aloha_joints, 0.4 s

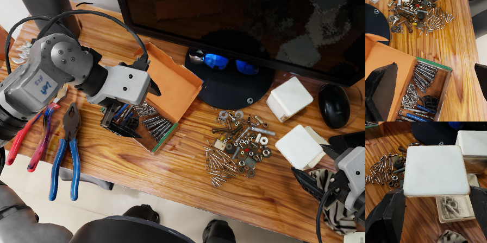R joints -1 -93 18 -9 69 -3 40, 265 -197 101, 48 69 -54, 81 -58 -3, 63. L joints -61 76 -34 -13 -37 35 -77, 255 103 144, -5 -69 -72, -100 7 1, 79. Camera 110 -4 669, 27 8 -96, 28 -96 0
[-1.063, 1.326, -0.593, -0.220, -0.650, 0.611, -1.344, 0.99, -0.022, -1.617, 0.313, -0.149, 1.208, -0.058, 0.700, 0.79]

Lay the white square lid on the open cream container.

[-1.054, 1.332, -0.580, -0.211, -0.667, 0.593, -1.357, 1.00, -0.018, -1.550, 0.322, -0.012, 1.218, -0.072, 0.678, 0.28]
